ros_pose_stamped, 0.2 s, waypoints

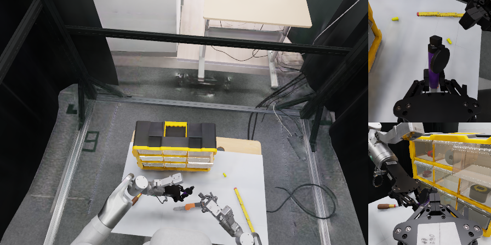R 306 -61 236, 63 77 7, 77 -64 1, 0. L 322 12 173, 11 -80 -59, -94 -27 19, 16. Camera 56 15 1346, 48 3 -87, 10 -99 2
right_pose: {position: {x: 0.3059, y: -0.0611, z: 0.2361}, orientation: {x: -0.616, y: -0.294, z: -0.663, w: 0.309}}
right_gripper: {position: 0.0000}
left_pose: {position: {x: 0.3220, y: 0.0117, z: 0.1733}, orientation: {x: 0.738, y: -0.500, z: 0.305, w: 0.336}}
left_gripper: {position: 0.0159}

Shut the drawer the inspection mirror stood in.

right_pose: {position: {x: 0.3150, y: -0.0598, z: 0.2437}, orientation: {x: -0.611, y: -0.332, z: -0.678, w: 0.239}}
left_pose: {position: {x: 0.3263, y: 0.0165, z: 0.1733}, orientation: {x: 0.738, y: -0.499, z: 0.305, w: 0.336}}
left_gripper: {position: 0.0000}
